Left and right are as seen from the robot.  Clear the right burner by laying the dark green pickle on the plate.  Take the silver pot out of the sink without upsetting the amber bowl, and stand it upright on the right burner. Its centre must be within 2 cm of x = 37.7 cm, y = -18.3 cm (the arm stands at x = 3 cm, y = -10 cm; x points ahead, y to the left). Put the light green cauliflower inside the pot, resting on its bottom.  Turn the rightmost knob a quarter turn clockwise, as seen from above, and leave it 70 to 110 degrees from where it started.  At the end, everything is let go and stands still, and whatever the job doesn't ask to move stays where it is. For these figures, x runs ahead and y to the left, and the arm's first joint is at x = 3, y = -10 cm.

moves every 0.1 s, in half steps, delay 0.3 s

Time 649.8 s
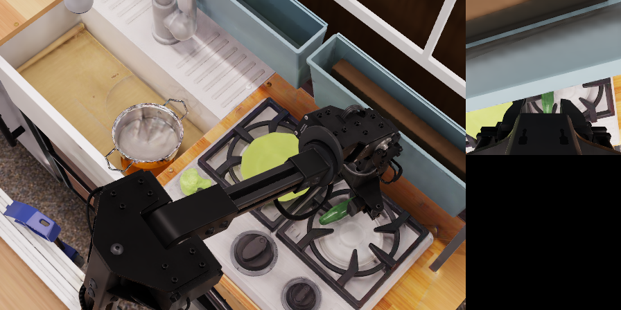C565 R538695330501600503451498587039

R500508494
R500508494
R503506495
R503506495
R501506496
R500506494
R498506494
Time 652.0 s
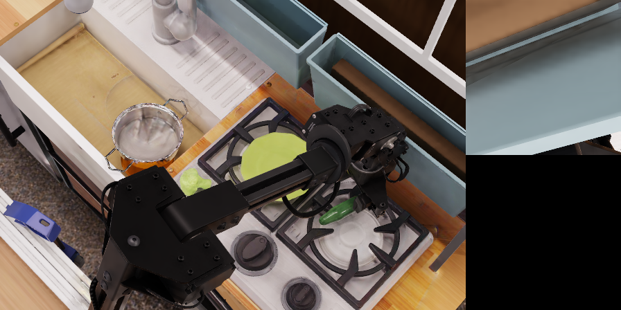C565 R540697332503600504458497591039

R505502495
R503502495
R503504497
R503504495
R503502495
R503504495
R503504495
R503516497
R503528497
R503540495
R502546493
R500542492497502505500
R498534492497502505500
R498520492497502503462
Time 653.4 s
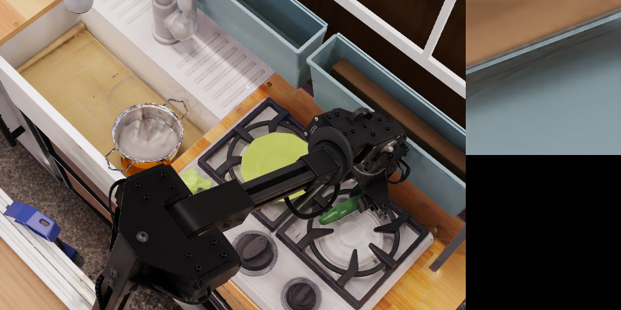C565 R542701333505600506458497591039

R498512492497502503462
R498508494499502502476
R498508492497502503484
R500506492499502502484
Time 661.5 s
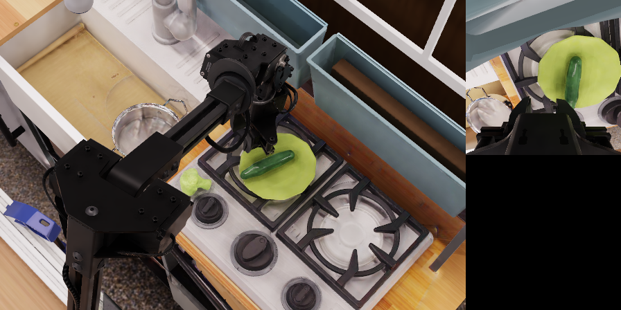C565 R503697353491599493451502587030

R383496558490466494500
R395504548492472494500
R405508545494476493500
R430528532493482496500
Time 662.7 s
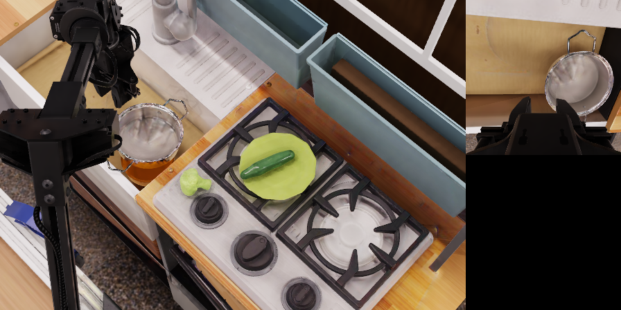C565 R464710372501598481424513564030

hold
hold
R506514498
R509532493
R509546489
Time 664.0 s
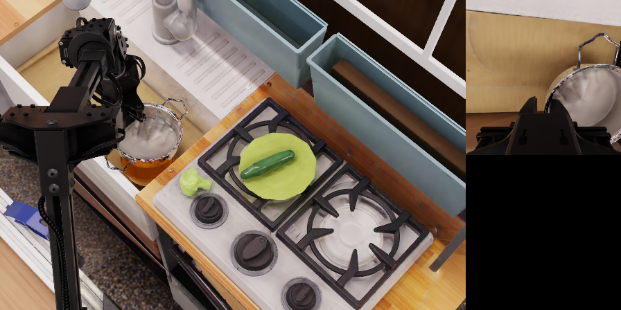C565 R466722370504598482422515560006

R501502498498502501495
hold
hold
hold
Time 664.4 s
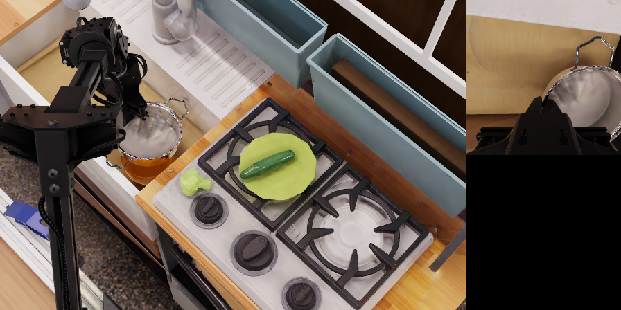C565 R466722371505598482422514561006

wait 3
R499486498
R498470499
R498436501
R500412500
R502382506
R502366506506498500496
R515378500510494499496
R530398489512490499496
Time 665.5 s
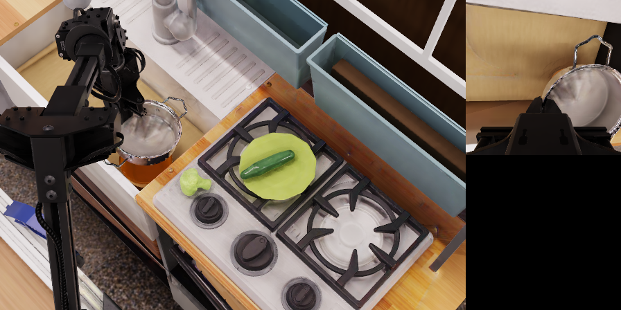C565 R466712367504597476423519560006

R554426470508486500496
R576446454508486498496
R601466437507484496496
R612478431511480495496
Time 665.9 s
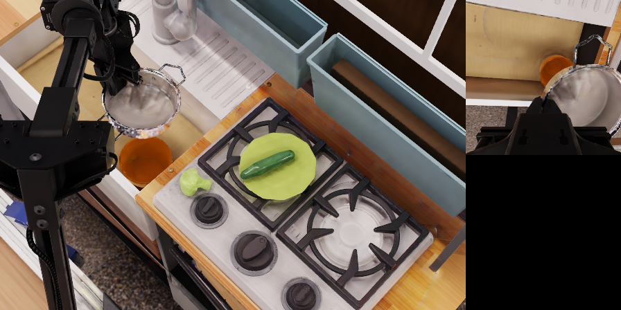C565 R468694367504598481419515556006

R618484425513478494496
R616484426511478495496
R618482424511478495496
R618484424511480495496
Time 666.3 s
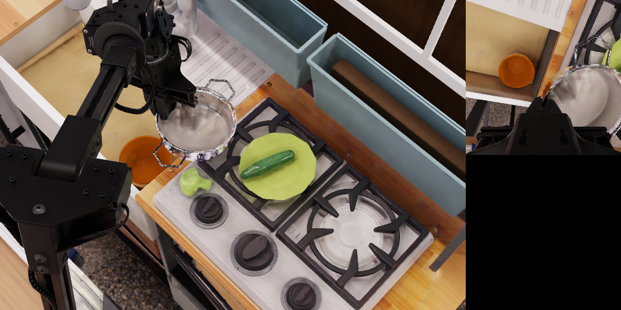C565 R489691352508599485410514541006

R619486421510482493496
R619486421510484493496
R607494429509490493496
R594500436509494493496
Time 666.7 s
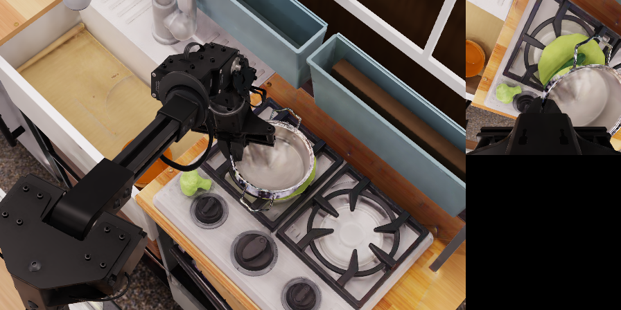C565 R510690338511599492404512523006

R563522458505496495496
R537542475
R516540491
R506534498
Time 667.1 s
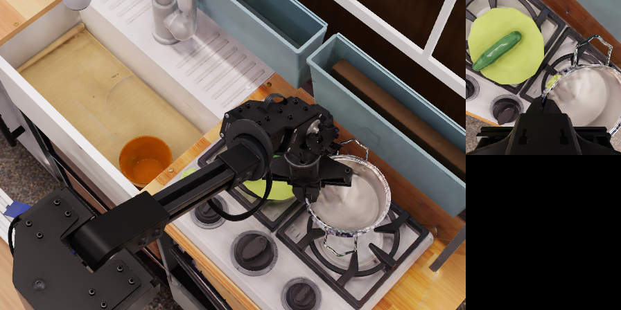C565 R527690328515599497403516516006

R504514501
hold
R505494503
R505494503
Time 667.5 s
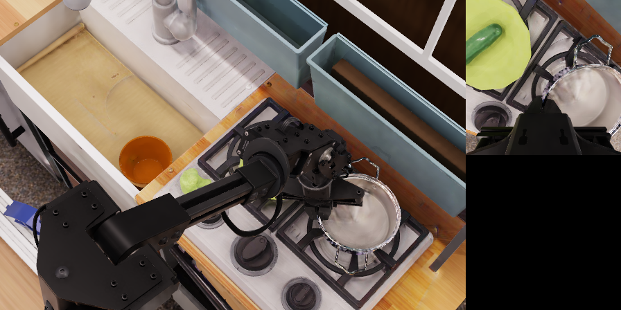C565 R529698326515599498403515517006

R504494501
R504494501
R505494503
R505494503
R504494501
R504494501
R505494503
R504496501
R504496501
R505494503
R504506501504498493496
R504516501507498488496
R502520499505500488496
R502516501503500489496
R502508501502498493522
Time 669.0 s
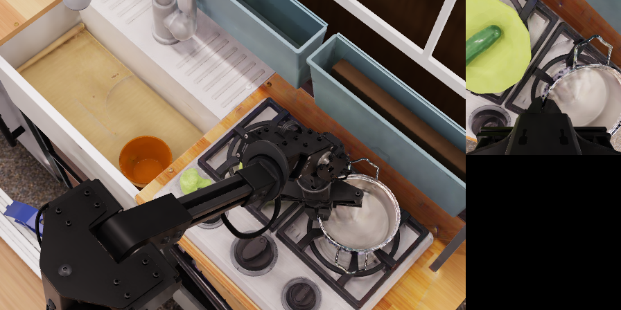C565 R530700326518598500403517516006

R502500499501498498522
R504496501499498498515
hold
hold
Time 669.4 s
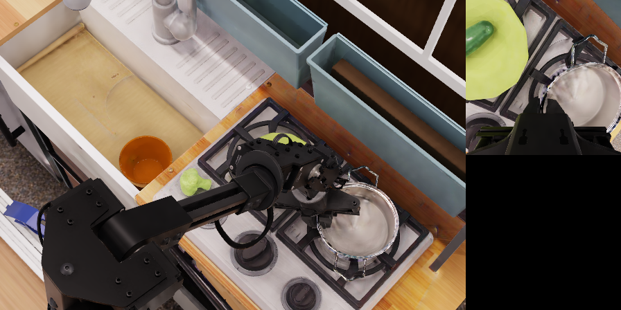C565 R531703326523597502404522518018

R502496501
hold
R502496501
hold
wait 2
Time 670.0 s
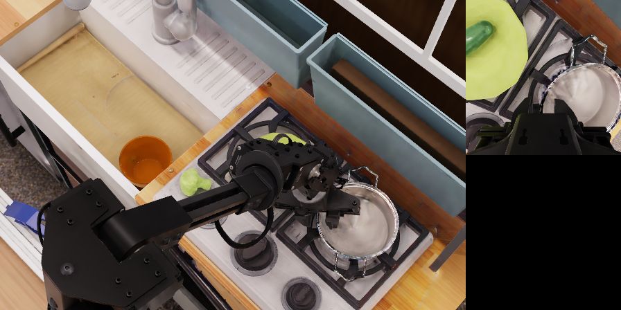C565 R531703326523597502404522518026

R500480500
R499464498
R492450502502506501500
R490436509504510499500
R462454519507530502505
R436478530510548506505
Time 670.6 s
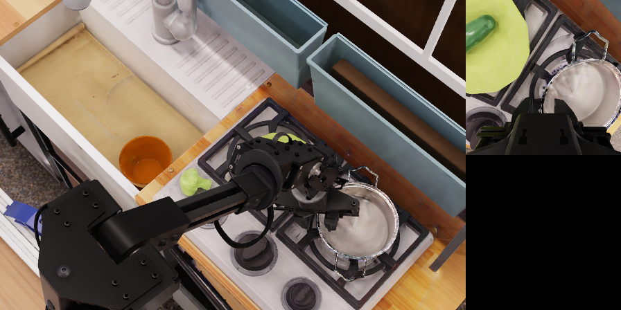C565 R530700324521598499404521517026

R418494535508560508508
R410498535509570510506
R410500535510572512508
R414498532510574512505
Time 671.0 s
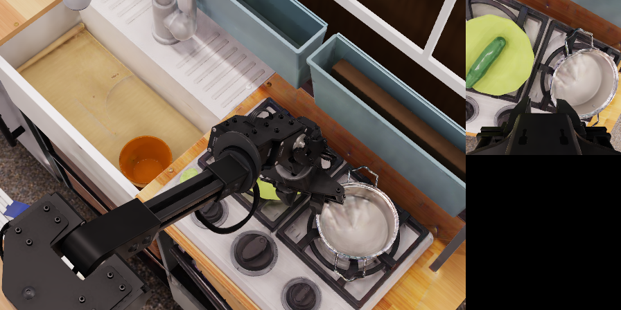C565 R521693329520598498416518551032

R415498530510574512507
R417498529510572512505
R415500530508566512508
R411500529508564512506
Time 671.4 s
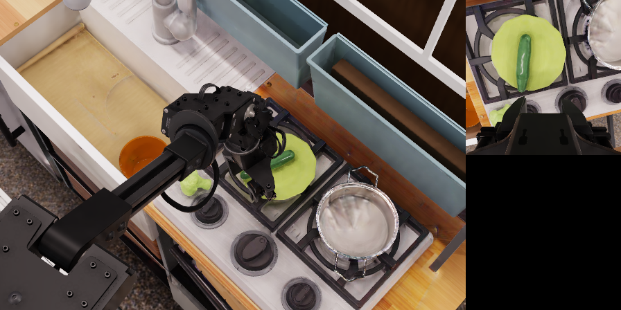C565 R506693335510599497458507591042

R431516519507544509506
R455530510504524505500
R481536505501512504500
R494536500
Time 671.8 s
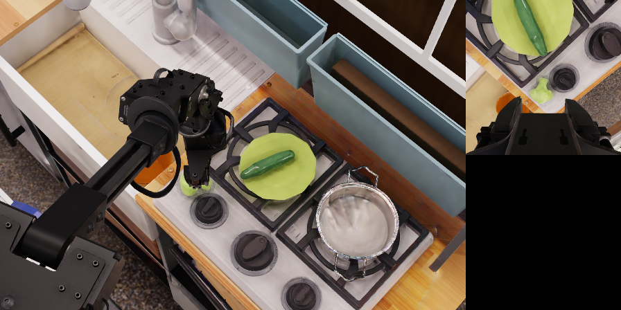C565 R491694340502600499502501600050

R496526499
R496512499
R496504499
R496504501
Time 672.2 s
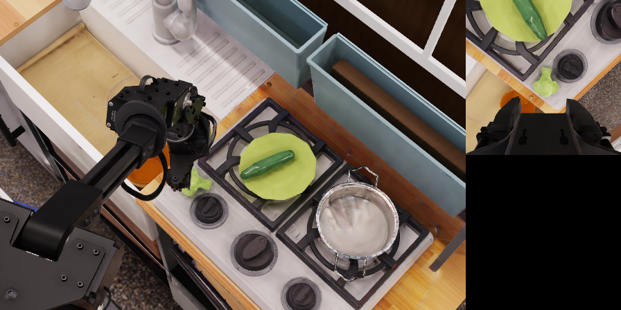C565 R489698341502600502507498600052

R496504501
R496504501
R498504501
R498504501
R496504501
R496504499
R496504501
R496504501
R496504501
R496520501
R492536502503502503500
R491550498
R493556498
R495548497
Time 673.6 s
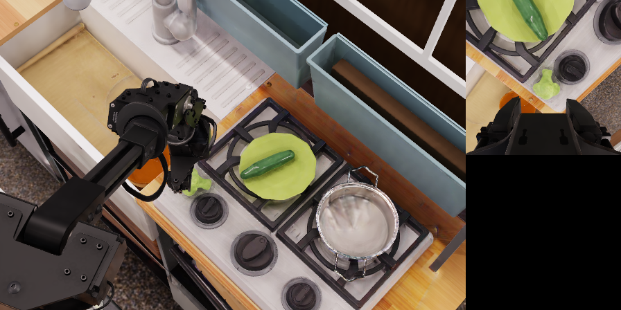C565 R489700341502600503507497600052

R495536497
R496518499499502502460
R495510497499502502460
R496504499499502502462
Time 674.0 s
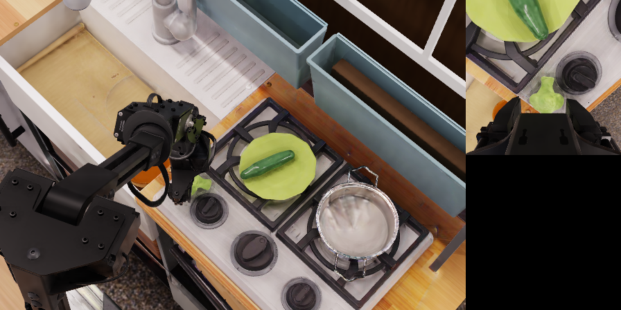C565 R489709341501600503507497600052

R496504499501502502466
R496504499501502502466
R496504499499502502466
R498504499
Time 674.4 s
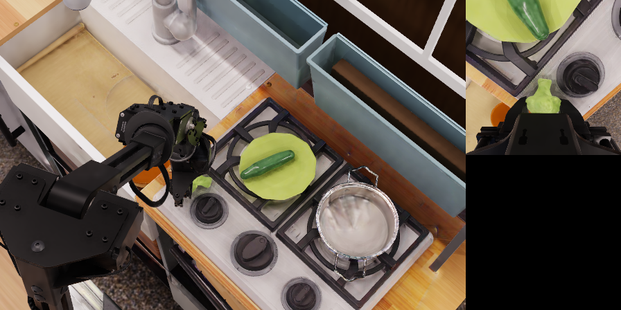C565 R488710341501600502507497600036

R496504499
R496504499
R496504499
R496504499
R498504499
R496504499
R496504499
R498504499
R496504499
R496504499
R496504499
R496504499
R496488499
R495472497
R501446498500496500490
R508424498502490499490
R528424496504482501490
R545432491504476501490
R571456480504472501490
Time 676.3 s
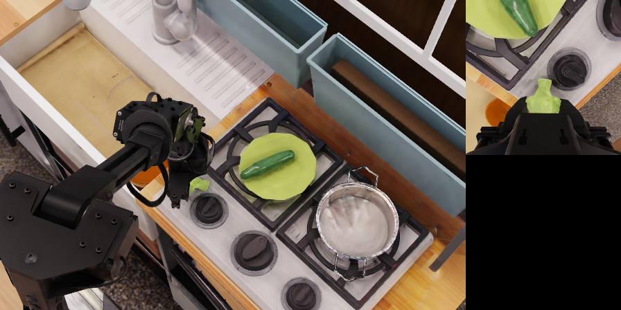C565 R488705339500600498506502600036

R590474473504466499490
R610488461502460499490
R617494457501456502490
R624498453501458502490
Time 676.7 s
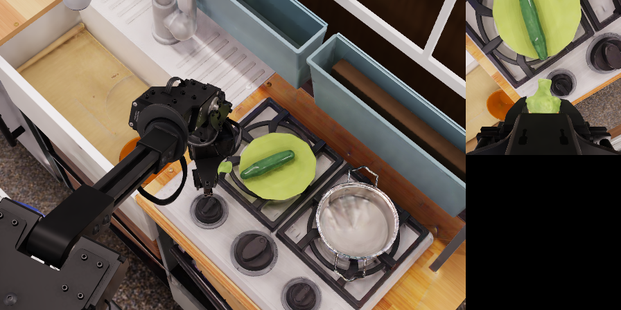C565 R497695337500600500480500598036

R622504453499458502490
R614504456499464502490
R603504461499472502490
R577512470501484504490
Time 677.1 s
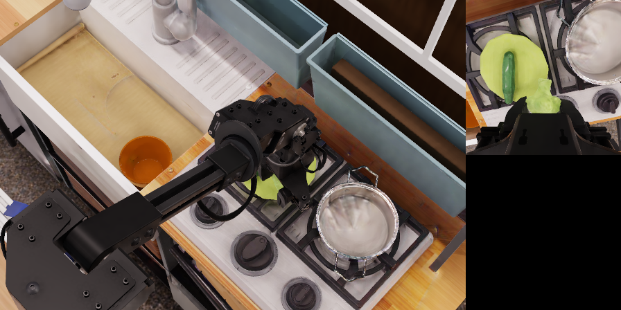C565 R520692330503600502444500583036

R554522479501494504490
R527528492
R509528502
R501518504
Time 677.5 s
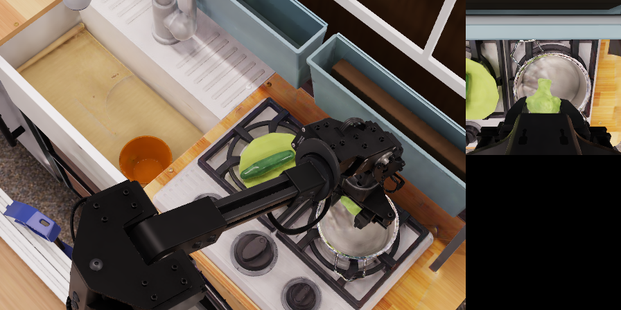C565 R539693324503600501429501570036

R501508504
R501504504
R501502504
R501502504
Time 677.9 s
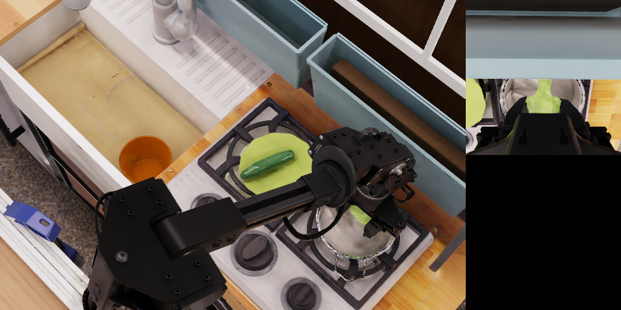C565 R541696323501600500429500570036

R499504504
R499504504
R501504502
R501502504
R501502504
R499504504
R499504504
R499502504
R501516504
R501530504
R499538504
R496538501
R496532501
R498526501
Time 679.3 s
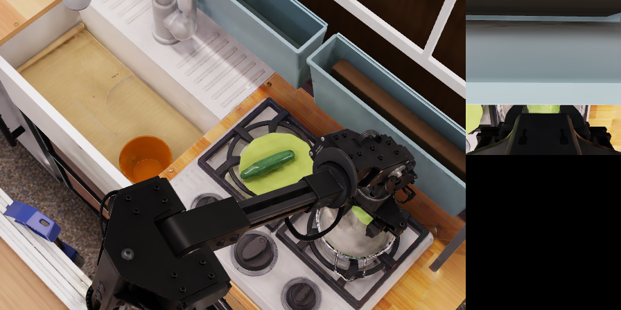C565 R542700324502600501429501570036

R498516501501500502514
R496508501501500502510
R496504501502500501508
R498504501
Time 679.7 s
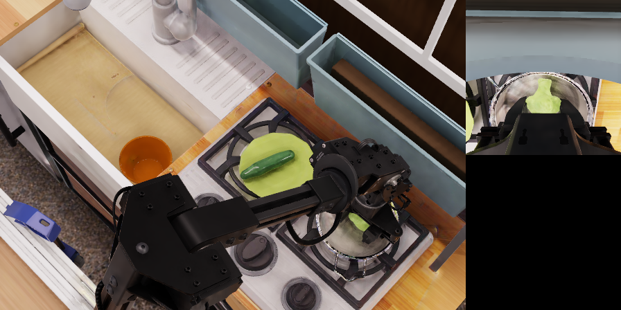C565 R542704324502600501428501570036

R499504502
R499504502
R499504502
hold
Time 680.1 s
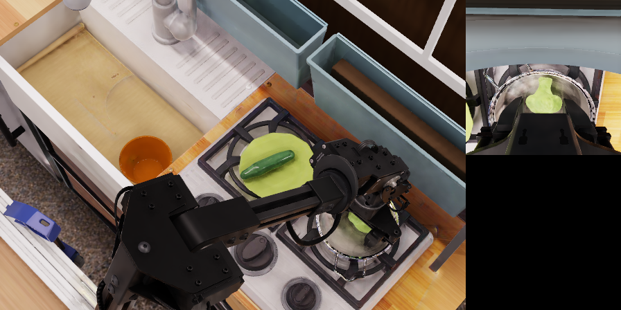C565 R541704324501600501428500570045

hold
hold
R498504501
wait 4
R500484500
R500464500
R496444495
R491434490
R477446469501496496492
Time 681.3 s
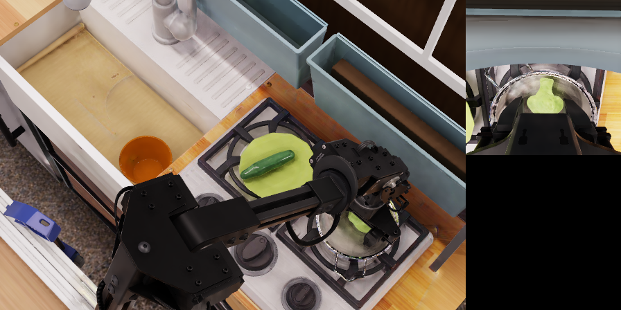C565 R541705324500600501428499570045

R460466447501492496492
R444484426499492498486
R440494417499492498489
R453516434501494498487
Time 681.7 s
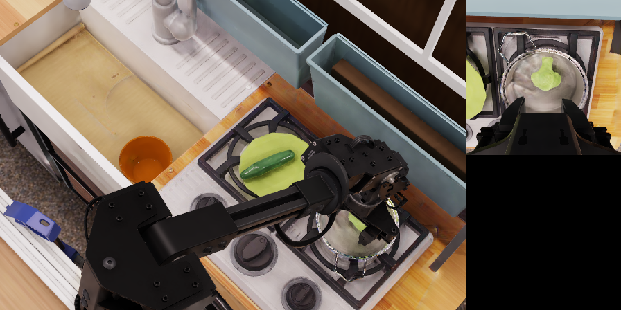C565 R537696320499600501427499568040

R468536453501496498492
R483550476
R493554491
R499544498
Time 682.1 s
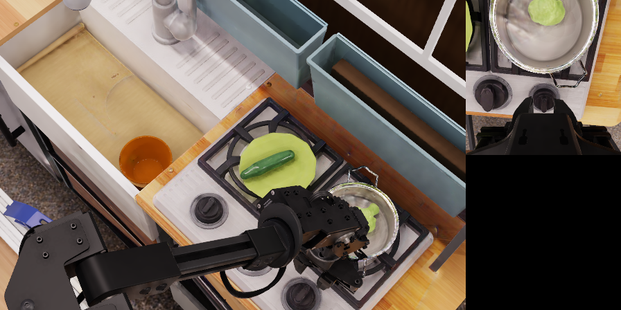C565 R526700305499600501422499563021

R495536497
R498518499498500501480
R499506498500500500480
R497508497498498501491
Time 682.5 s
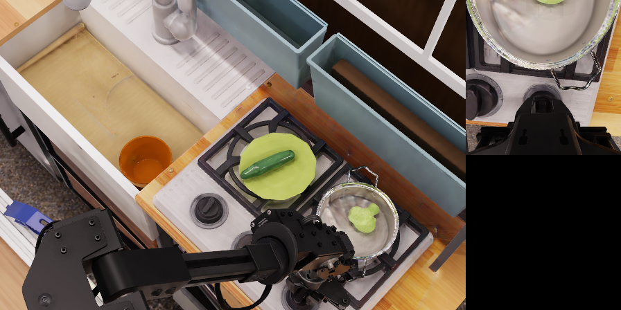C565 R525707304501600502422500563021

R499506496498498501494
R499506496498498501494
R499506496498498501494
R499506496
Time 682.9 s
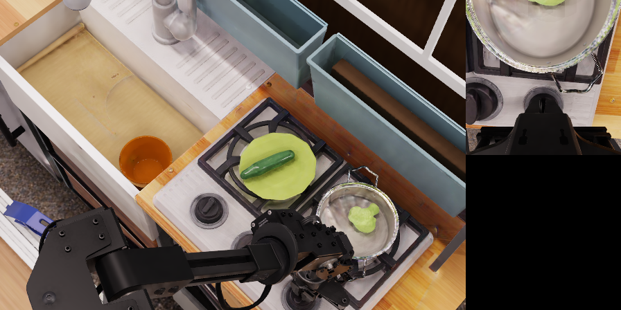C565 R525707305502600502423500564008

R499506496
R499506498
R499506496
R499506496
R499506496
R499506496
R499506496
R499506496
R499506496
R499506496
R499508496
R499506496
R499506498498516501494
R499506498498534501494
R499506496498556501494
R499506496499570502494
R498506499501582502494
R495508497499590502494
R496506499499590502494
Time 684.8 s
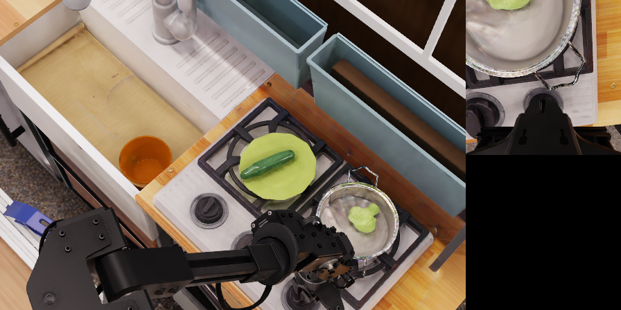C565 R526707304503600502452500587008

R496506501501590502494
R496506501501584502494
R496508501501580502494
R497508503501560502494
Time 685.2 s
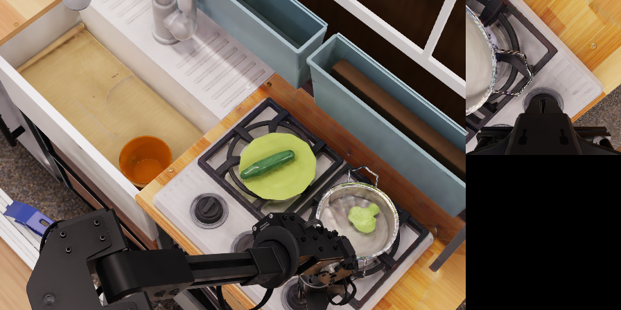C565 R526707303503600501510498599008

R497506503501546502494
R497506505501526502494
R497506505501508502494
R498506507
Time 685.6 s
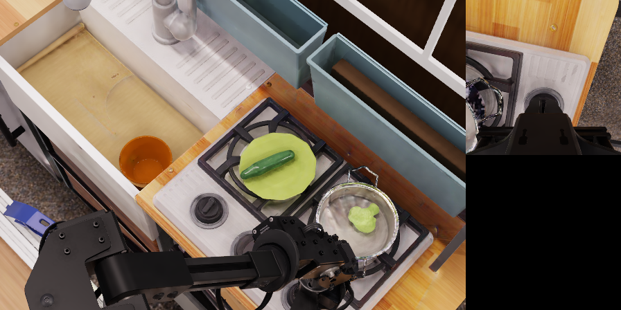C565 R526707302503600501558498581008

R498506507
R499506504
R497506505
R498506507
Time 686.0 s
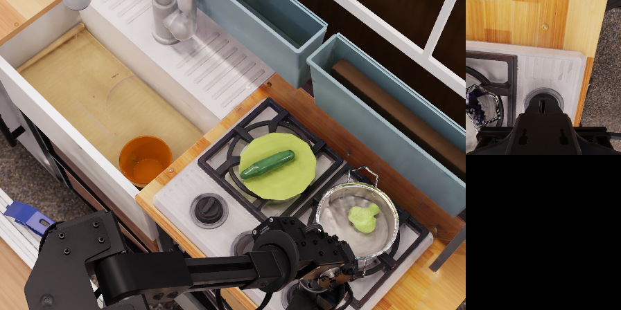C565 R526707302503600501563498577008

R498506507
R498506507
R497508505
R497506505
R498506507
R497506505
R497508505501502502516
R498506507501500502516
R497506505501500502512
R494508500
R494506502
R494506502
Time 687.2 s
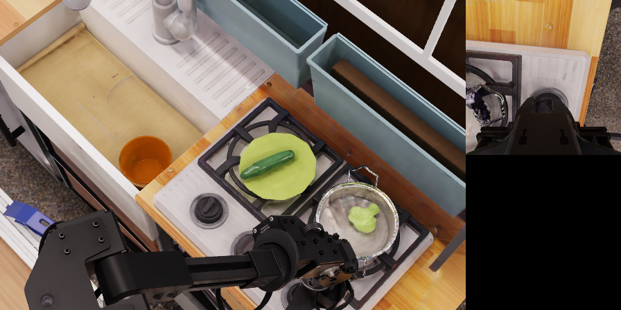C565 R527707303504600502564495577021

R494506500
R494488500
R494470500
R490442507
R487420514
R472422535
R452444551
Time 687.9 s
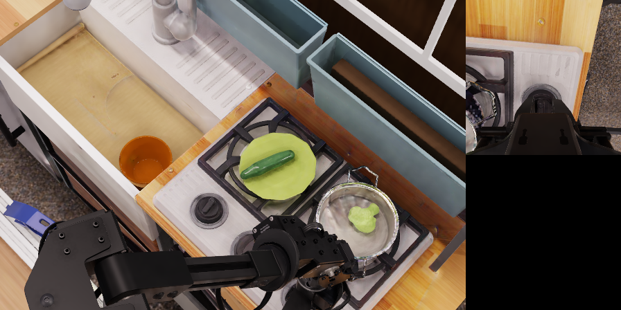C565 R524706302498600500564501577022

R453466546
R462480535
R478490517
R487494506
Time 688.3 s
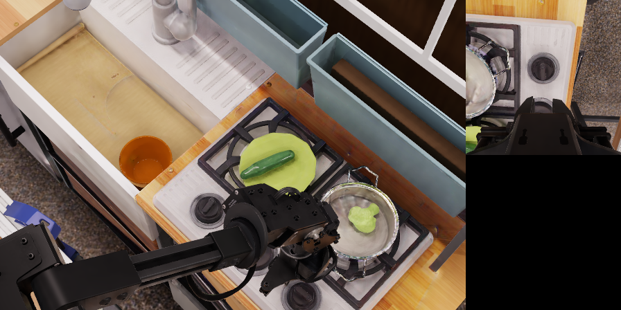C565 R519694309500600501565499576022

R494496500
R494496500
R494496500
R496496499
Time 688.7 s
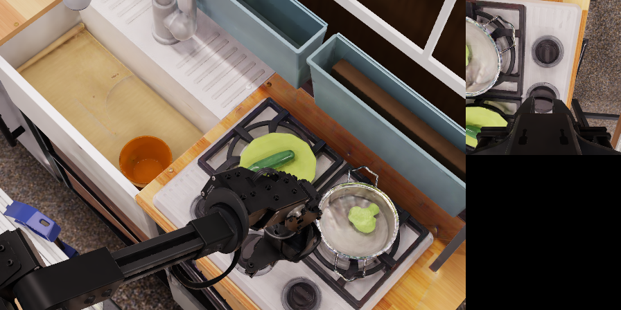C565 R516693312501600502564498577022

R496494499
R494494500
R494496500
R496496499
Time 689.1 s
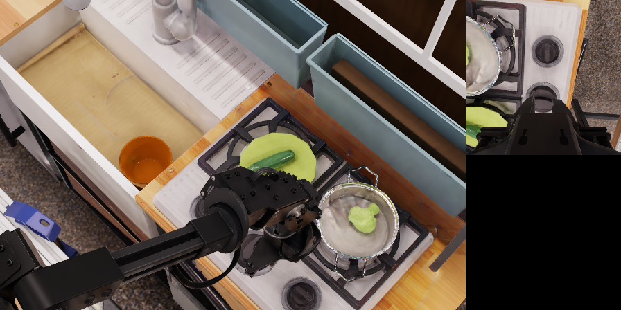C565 R516693312501600502564498577022

R496494499
R496496499
R496494501
R494496500
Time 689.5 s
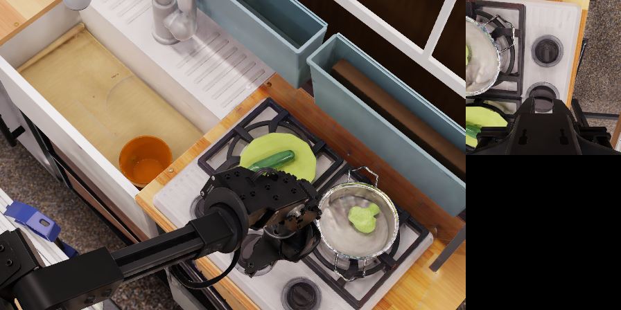C565 R515693312501600502564498577022

R496496499
R496494501
R496494501
R496496499
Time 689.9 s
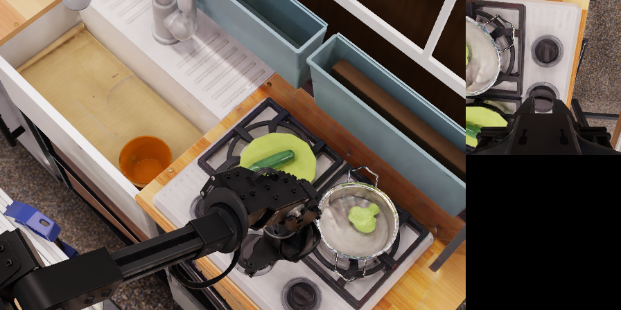C565 R515693312501600502564498577022

R496496499
R496494501
R496494501
R496496499
R496496499
done
